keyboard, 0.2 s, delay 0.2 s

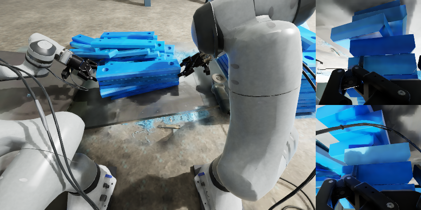R 131 517 712, -77 64 4, -6 -1 -100, 88. L -358 516 662, 76 65 -4, 5 0 100, 88. Camera 658, 0 77 64, 100 -1 0

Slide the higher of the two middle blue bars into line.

R> d3 f1 s1 L> a1 f3 w1
